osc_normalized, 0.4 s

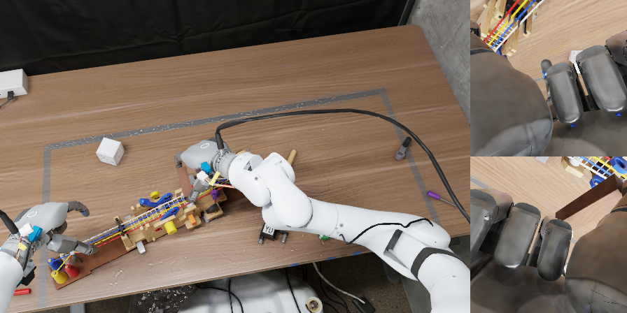R 483 103 193, -8 18 -98, -99 -10 7, 73, tips -72 -121 234, -71 -211 234, -30 -145 134, -9 -147 131, 10 -153 122. L 402 344 200, -8 -25 -96, 97 20 -14, 77, tips -72 124 225, -72 217 225, -30 153 127, -9 155 123, 10 160 115. Camera 47 80 1131, 46 -9 -88, -19 -98 0

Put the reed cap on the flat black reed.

[-0.073, 0.290, 0.006, -0.002, -0.001, 0.132, 0.37, 0.000, 0.000, 0.000, 0.000, 0.000, 0.000, 0.000, 0.000, 0.000, 0.000, 0.000, 0.000, 0.000, 0.000, 0.000, 0.000, 0.000, 0.000, 0.000, 0.000, 0.000, -0.69, 0.000, 0.000, 0.000, 0.000, 0.000, 0.000, 0.000, 0.000, 0.000, 0.000, 0.000, 0.000, 0.000, 0.000, 0.000]
